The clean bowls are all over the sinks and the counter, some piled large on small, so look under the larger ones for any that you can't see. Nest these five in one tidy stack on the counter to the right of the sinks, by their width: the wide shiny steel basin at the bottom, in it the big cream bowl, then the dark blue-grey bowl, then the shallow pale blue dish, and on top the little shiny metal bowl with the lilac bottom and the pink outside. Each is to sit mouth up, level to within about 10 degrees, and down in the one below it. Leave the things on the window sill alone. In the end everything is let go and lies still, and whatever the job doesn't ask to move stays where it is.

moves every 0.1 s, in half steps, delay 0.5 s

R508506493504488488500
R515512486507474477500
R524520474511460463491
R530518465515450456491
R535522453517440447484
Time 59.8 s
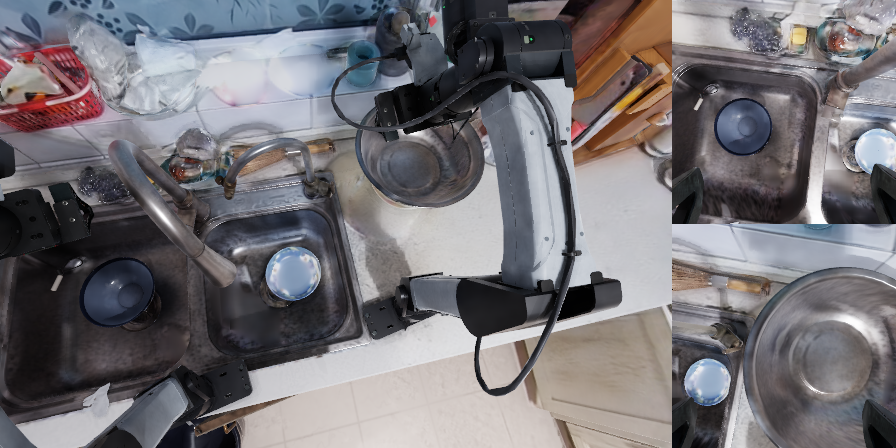C568 R534611343480589542592502539098 L408610291483588544593500537098

R538526447516432441489
R539532444514428438483
R540536443513426436489
R540536443511428437483
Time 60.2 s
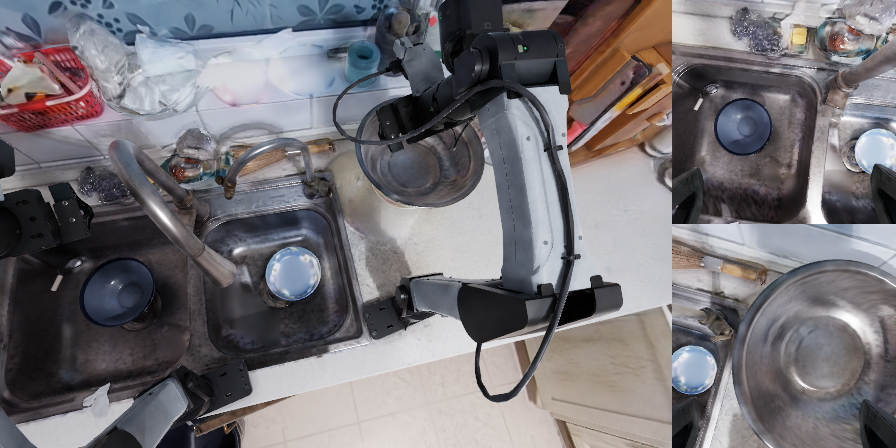C568 R535614342483590540588496546095 L408610291483588544593500537098

R539536444510430440489
R532528453512438446487
R527526460512444453493
R521532480510460466500
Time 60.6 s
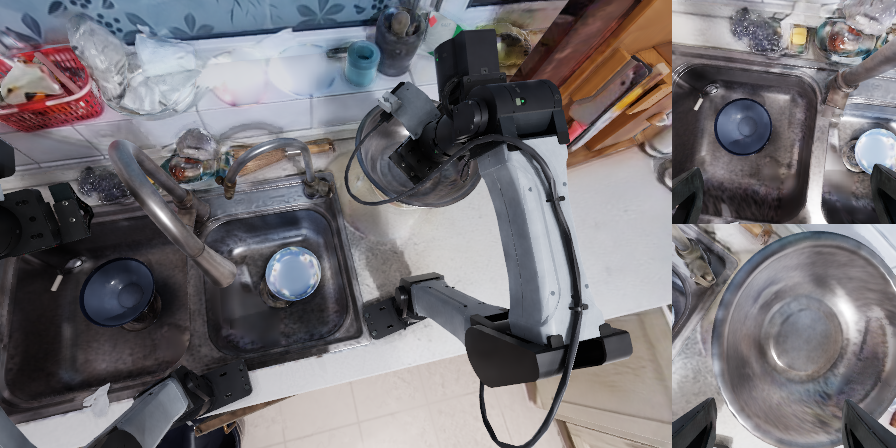C568 R541621331494590542562470572071 L408610291483588544593500537098

R517542497509472476500
R513546502502484485500
R509546506499492491500
R506522506
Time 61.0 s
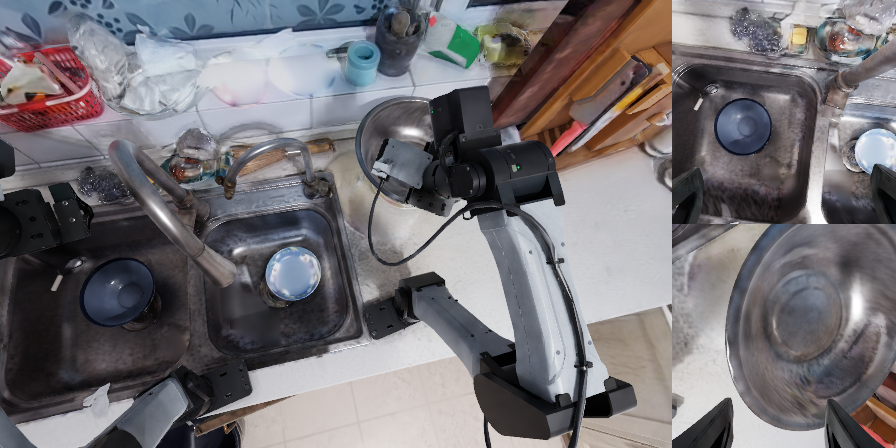C568 R546627321503588547525454585053 L408610291483588544593500537098

R504506507
R503496505
R504496502
R504498500
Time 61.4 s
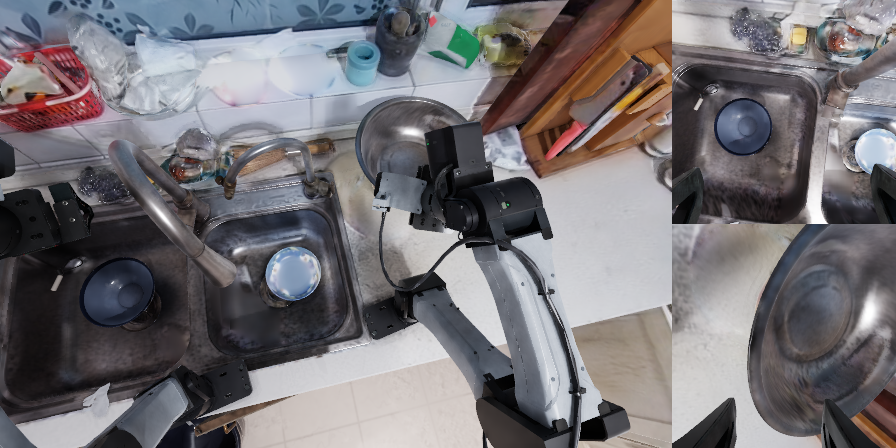C568 R548635319506587549507451587051 L408610291483588544593500537098

hold
hold
hold
hold
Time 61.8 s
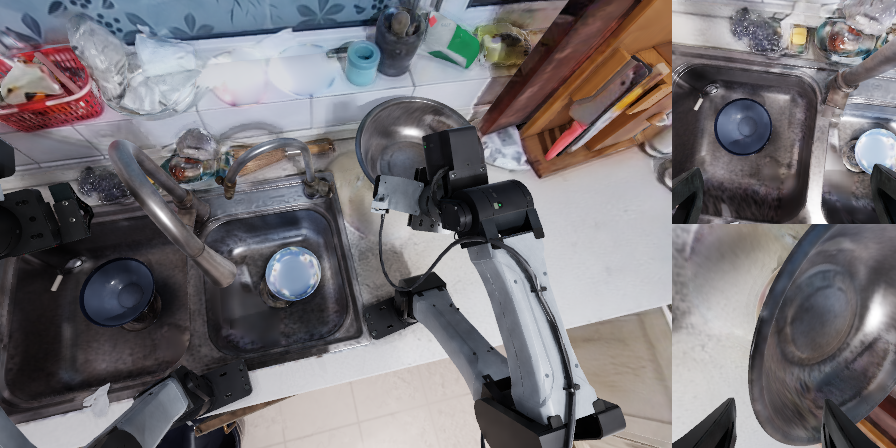C568 R548637319506587549506450587051 L408610291483588544593500537098

hold
hold
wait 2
R498508504502498503500
R496514509505496504500
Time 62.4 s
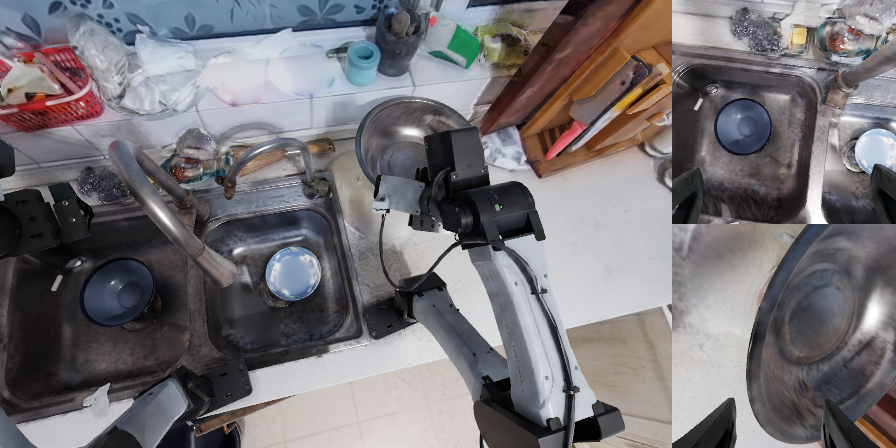C568 R548636319507586550506450586051 L408610291483588544593500537098

R498530515506496506500
R496542524507496508500
R495552526505496509494
R493554527504496507494
R494542520501496506495
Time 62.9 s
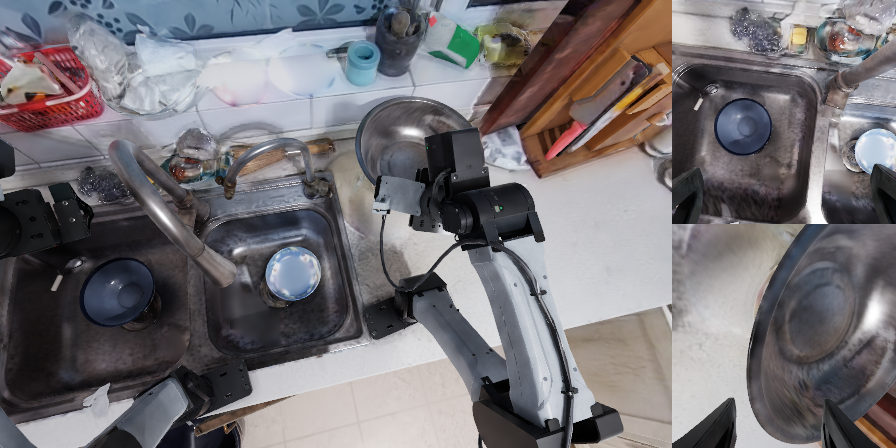C568 R549637319507586550506449586051 L408610291483588544593500537098

R494534513499498505500
R492516510501498506500
R490508506500498504500
R490502506500496504460
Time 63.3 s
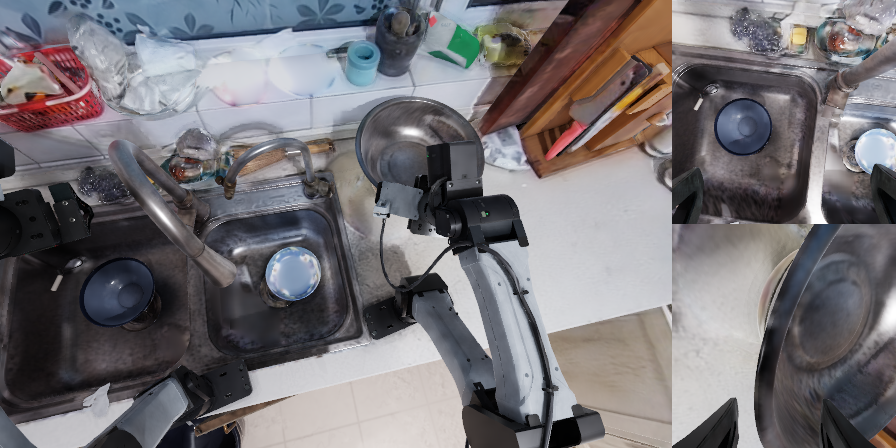C568 R551646321507586550508449586047 L408610291483588544593500537098

R490500503500496504460
R490500503499496505477
R493502500498498504490
R493502500498498504491
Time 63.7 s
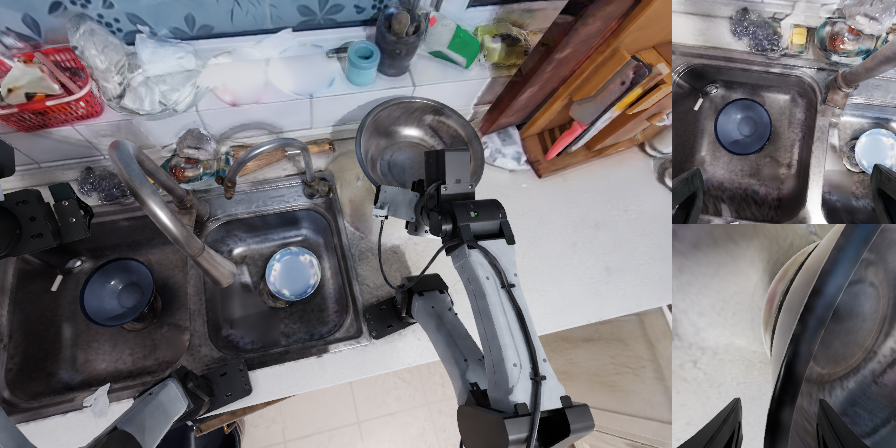C568 R551651322507586550508450586044 L408610291483588544593500537098

R493502500499500505491
R494444525518502506491
R495386550536504506491
R509358534534512505491
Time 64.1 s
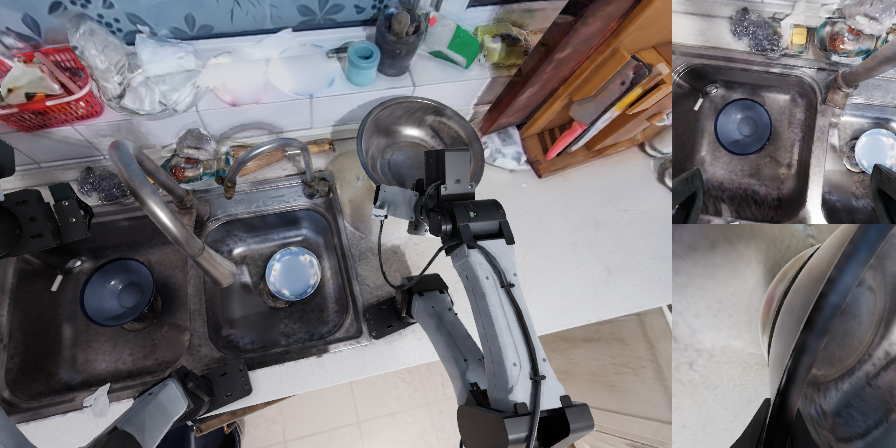C568 R551651323507586551507449586010 L408610291483588544593500537098

R523346514526520505491
R571370502530546503491
R611402491529568501491
R642442484528584500491
R649456480527588498491
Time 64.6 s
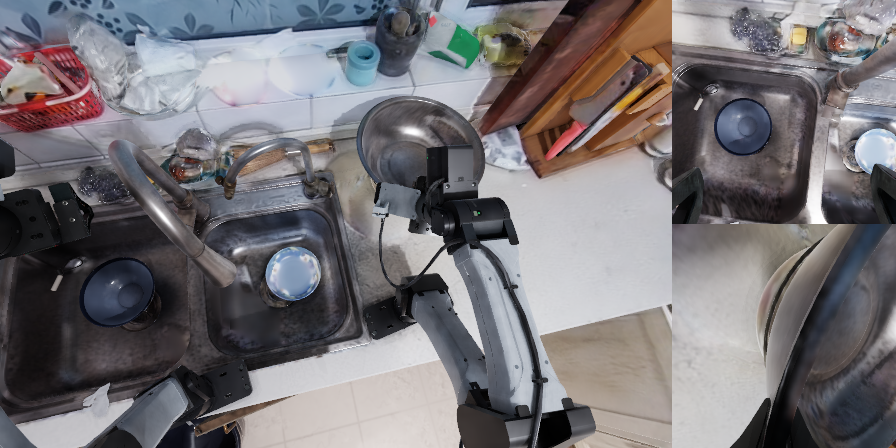C568 R551649323506586551507448585010 L408610291483588544593500537098

R652476481524586493491
R655498479520584490491
R646518482517574490491
R639528486514566489491
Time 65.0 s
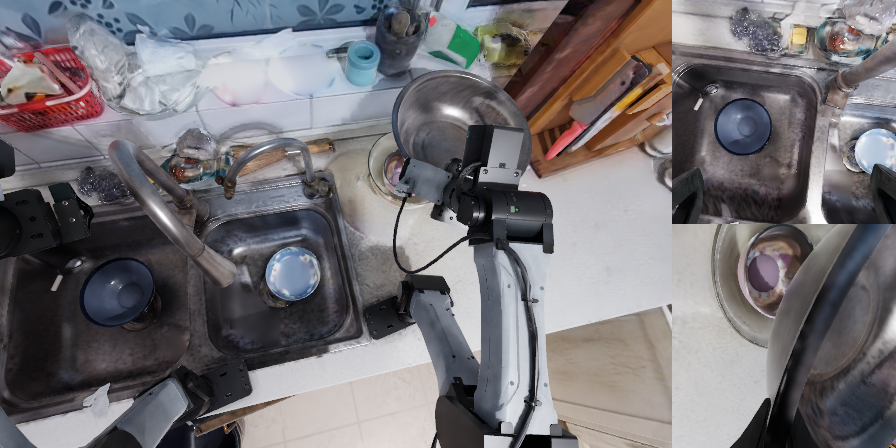C568 R563633322519582555528442577010 L408610291483588544593500537098

R602532502516544488491
R573534512517526485491
R542526519517512485491
R527516521515504486491
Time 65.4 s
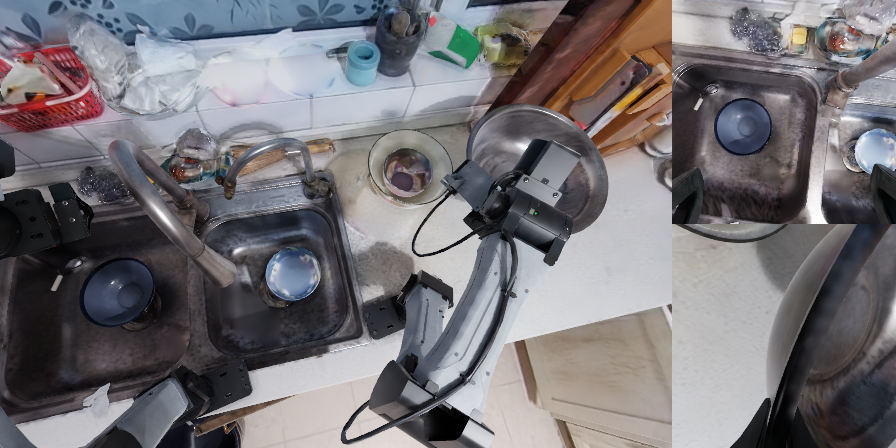C568 R583635314540582541558442557010 L408610291483588544593500537098

R527488526517504485491
R529468529519504481491
R533456531521504480491
R532456530521504480491
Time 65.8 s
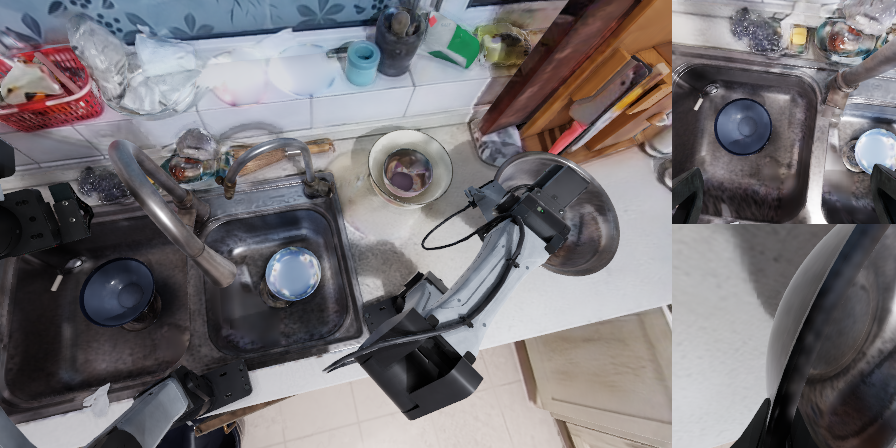C568 R596652306544587521576451542010 L408610291483588544593500537098

R529458529519504481491
R528458527519504481491
R528460527517504482491
R528460527517504482491
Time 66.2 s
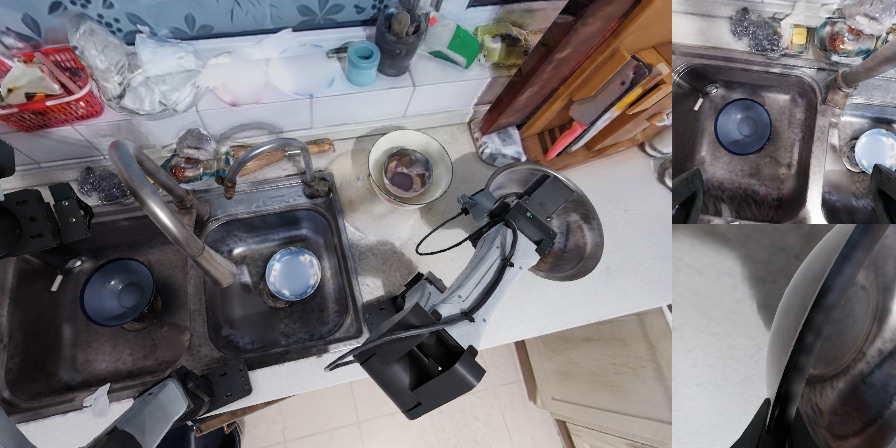C568 R595658305543588520577453542010 L408610291483588544593500537098

R528460527517504482491
R529460525517504482491
R529460525517504482491
R529460525517504482491
R528460527517502482491
R528460527517502482491
R528460527517502482491
R528460527517502482491
R528460527517502482491
R527462526517502482491
R522466522515502486491
R517472516510502489491
R512478512508502493491
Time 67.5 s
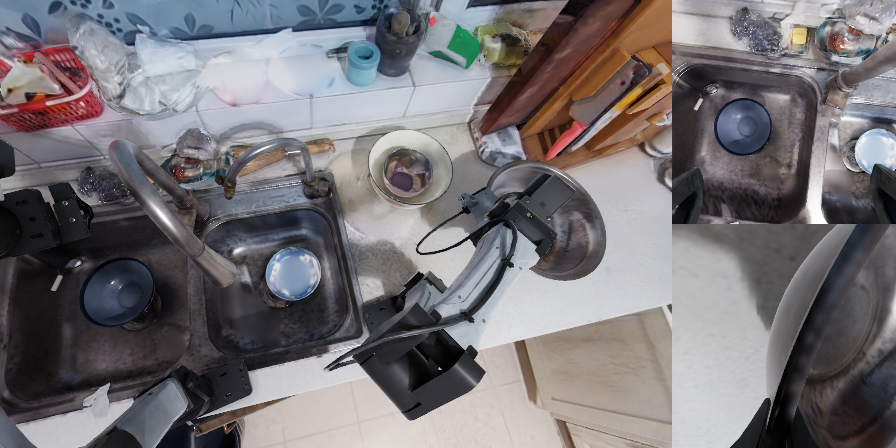C568 R596657306544588521577452542010 L408610291483588544593500537098

R511480510506502494491
R512480509506502494491
R512480509506502494491
R512480509506502494491
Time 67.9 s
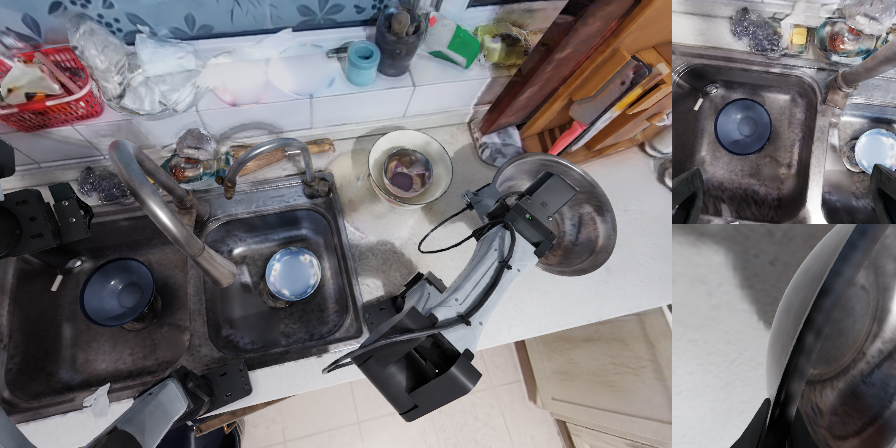C568 R597655308548585524575447539010 L408610291483588544593500537098

R513492511506502491491
R514504512505500490491
R514524512506502487491
R514544508503502486491
R509558504503502489491
R509560504501502490491
R507546503499502491491
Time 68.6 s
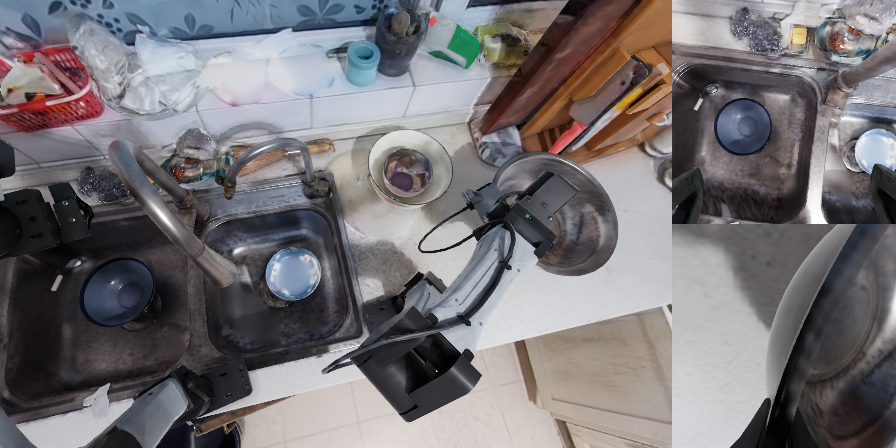C568 R598655308548584525575445538010 L408610291483588544593500537098

R504534502499500494491
R489536490493500504491
R470550474484500517491
R469548472483500518533
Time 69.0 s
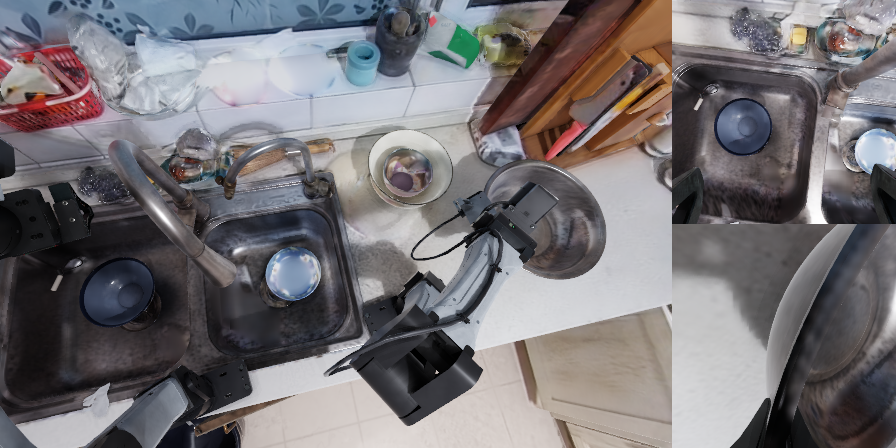C568 R598663307550583524574445539010 L408610291483588544593500537098

R468548470483500518533
R469544472484500517524
R470540474484498517500
R471538475484498517500
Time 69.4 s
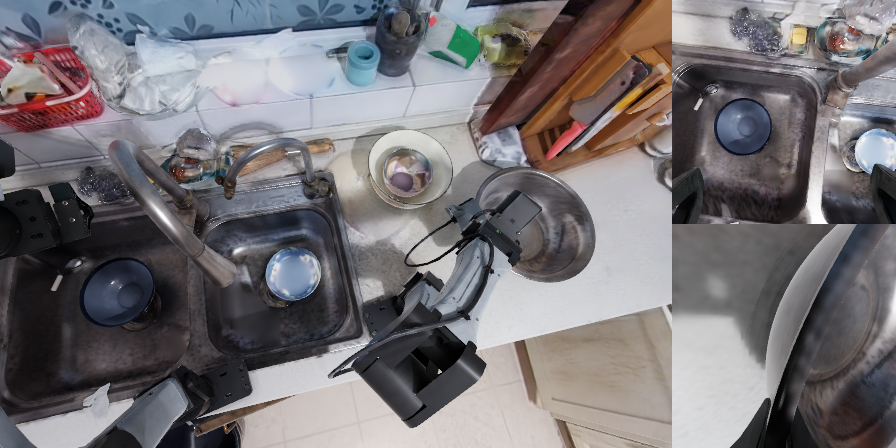C568 R597670307551583524573444540010 L408610291483588544593500537098

R471538475484498517500
R455524460480500521500
R440512443473504525500
R420486434470502528500
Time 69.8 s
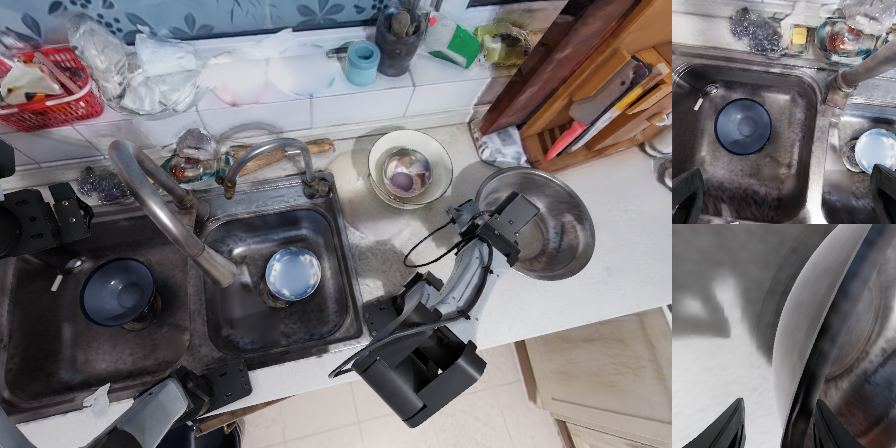C568 R597671307551583523573445540041 L408610291483588544593500537098

R414458435472498526500
R391450451470476528500
R372456465464458529500
R358478501461436535500
R362492527461430535500
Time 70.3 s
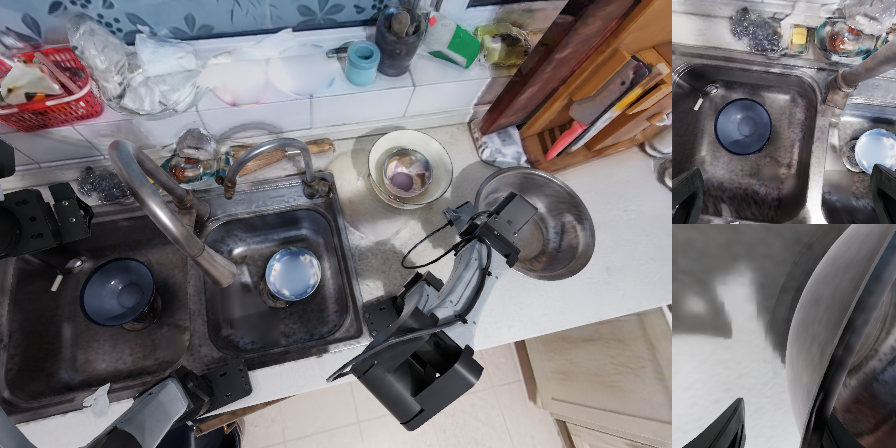C568 R594670305548585521574448541041 L408610291483588544593500537098

R370502536459430532500
R371500543461430528500
R379496543468436524496
R389492541472442519500
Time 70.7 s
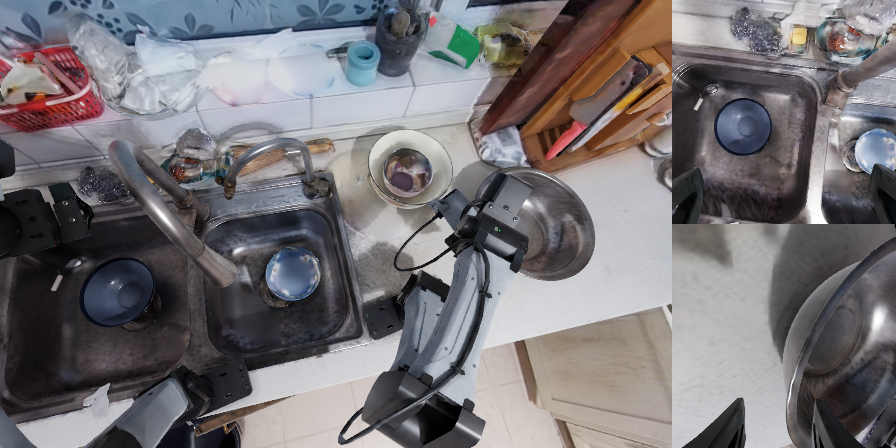C568 R584657306544585527569448551041 L408610291483588544593500537098

R414512531478454513500
R434530526482464509500
R465544500483480506500
R483552484480490502500
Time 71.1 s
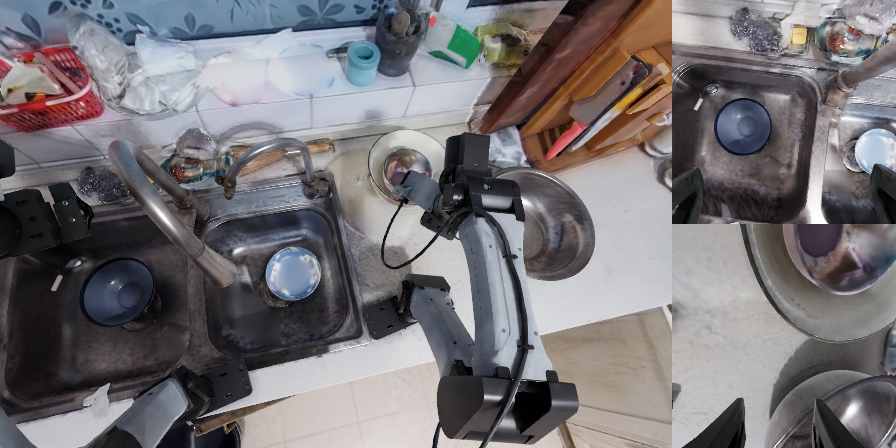C568 R562652320520593532542462583041 L408610291483588544593500537098

R491548470480494502500
R494544464478494502500
R494536464478494502500
R493532462476494503500
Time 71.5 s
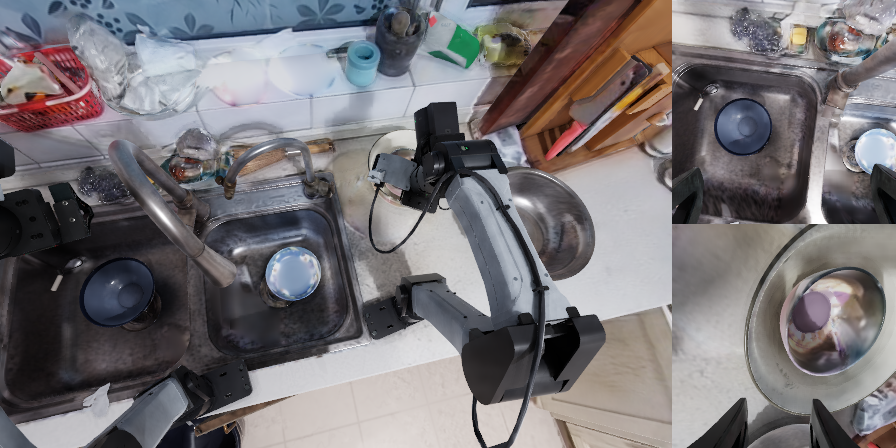C568 R549651331508594533524466591038 L408610291483588544593500537098

R494532459475494501500
R496534458475494501500
R496534458475494501500
R496534458475494501500
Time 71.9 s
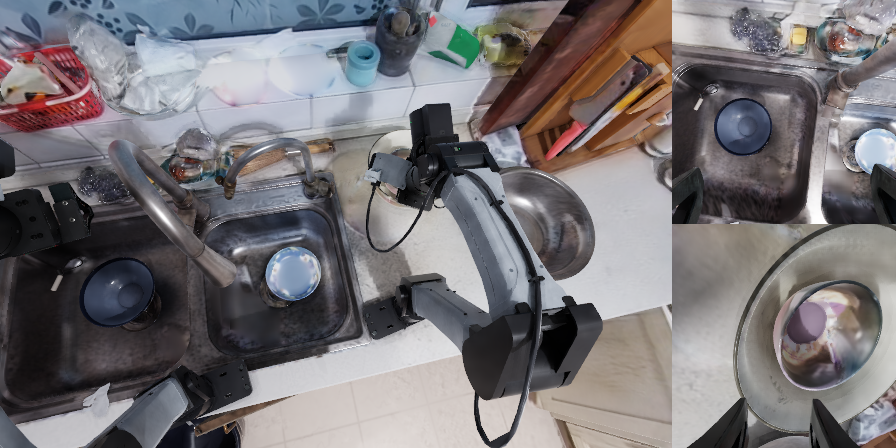C568 R548653333508593535523464590038 L408610291483588544593500537098

R495534456475494501500
R495534456473494502500
R497530460475496501500
R496526463477496500500
R496526463478496499500
R499524463479496501500
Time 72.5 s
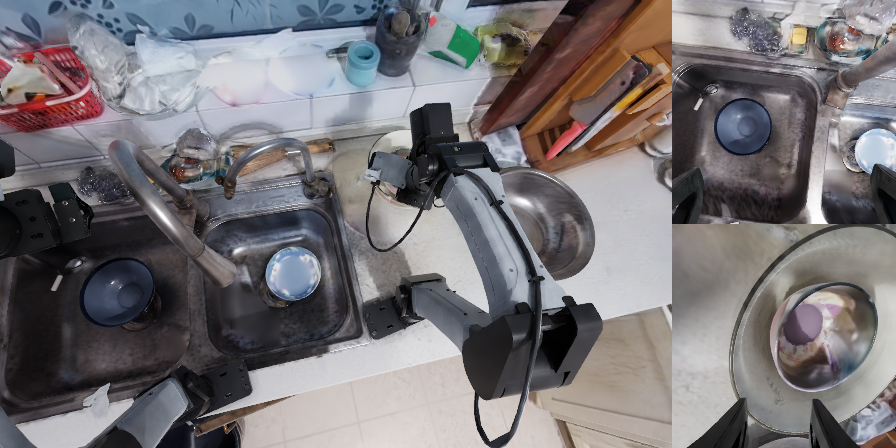C568 R548653333507593535523464590038 L408610291483588544593500537098

R499524463479496501500
R499524463479498501500
R497524464479496501500
R497524464479498501500
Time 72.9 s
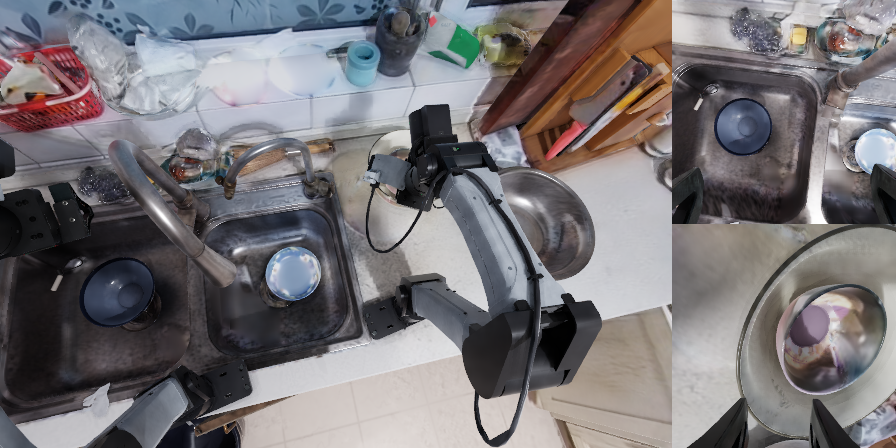C568 R548654333507594534522466591038 L408610291483588544593500537098

R499524463479498501500
R499524463479498501500
R499524463478498499500
R499524463478496499500
R499524463479498501500
R499524463479498501500
R499524463479498501500
R499530463482496501500
R496536463485496502500
R499558463482496501495
R500572469480496502495
R502582476478496502500
R501584478478496502500
R502572476478498502500
R500558469478498502500
R501538471480498502500
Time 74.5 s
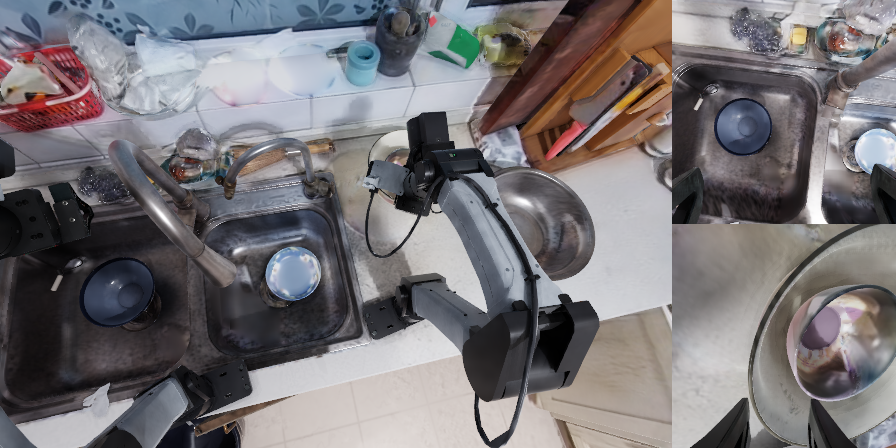C568 R548657331507594532522467592036 L408610291483588544593500537098

R499526471480498502500
R499522468482498501466
R498520466482498501466
R498520466482498501487
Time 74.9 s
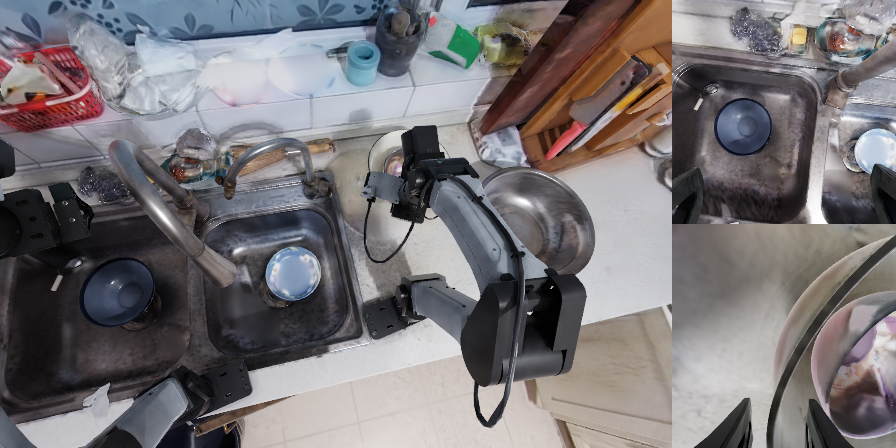C568 R548668330507596527521472594033 L408610291483588544593500537098

R499518468482498501495
R499518468482498501495
R499518468482498501495
R503476489495500499495
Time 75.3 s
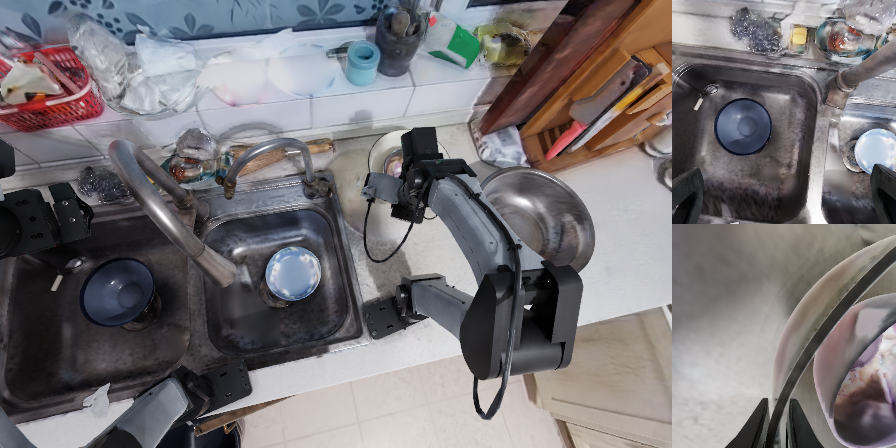C568 R549670331507596526521473594013 L408610291483588544593500537098

R506434510505500497495
R519402500504506495495
R532376499507512496495
R562354498516526492495
R587346489520536490495
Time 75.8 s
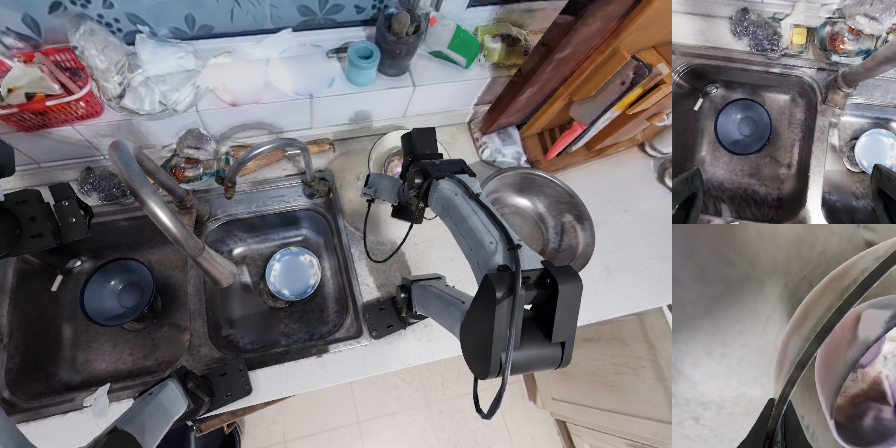C568 R549670330506596526521473594005 L408610291483588544593500537098

R610356481523546491495
R623370475522552489495
R638410466516558492495
R645442462511560496495
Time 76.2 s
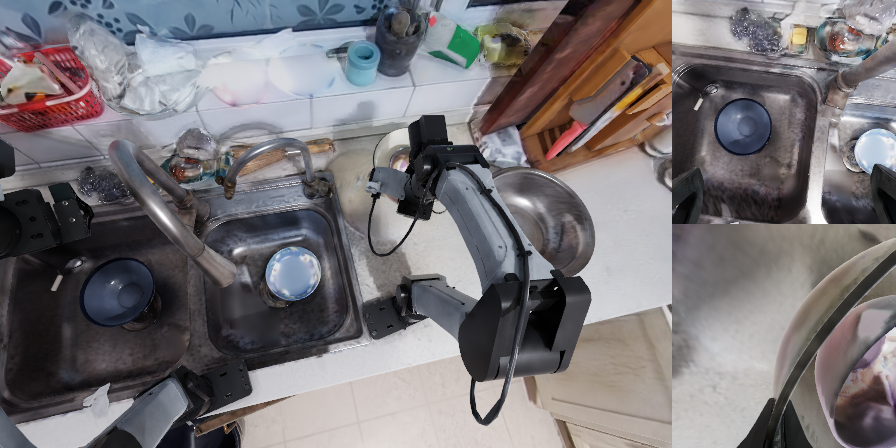C568 R550663328507598521523478595005 L408610291483588544593500537098

R650482463510560494495
R653508471512560493495
R632530483511548491495
R619548491511540491495
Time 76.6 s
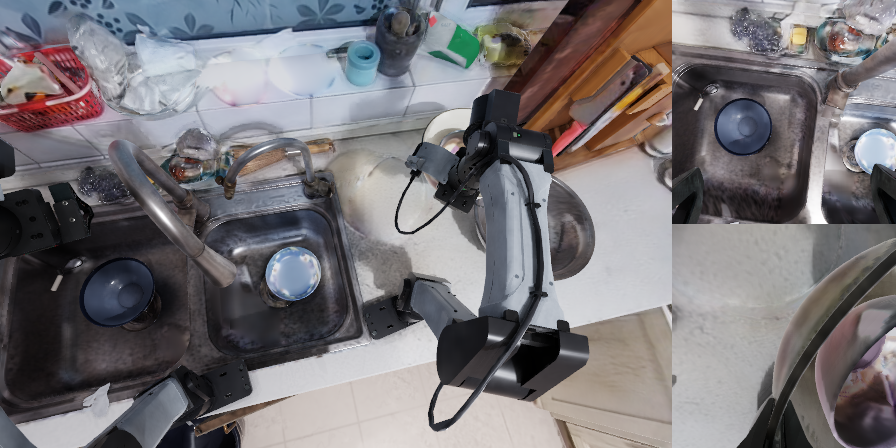C568 R568642325515595526549470582005 L408610291483588544593500537098

R581556503508522490495
R556556511510512489495
R530542515510502489495
R520532514508500490495
